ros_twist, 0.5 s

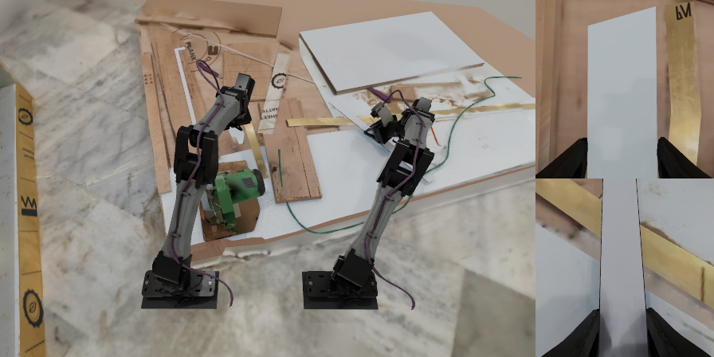R 559 -409 37, 53 49 -69, 67 -74 -1, 31. L 567 111 65, 42 20 -88, 38 -93 -2, 47. Camera -150 -4 903, 49 -2 -87, 0 -100 2

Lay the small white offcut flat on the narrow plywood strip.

right_twist: {linear: {x: 0.031, y: 0.086, z: 0.036}, angular: {x: -0.02, y: -0.04, z: -0.02}}
right_gripper: {position: 0.024}
left_twist: {linear: {x: -0.010, y: 0.025, z: 0.022}, angular: {x: -0.02, y: -0.04, z: 0.00}}
left_gripper: {position: 0.040}
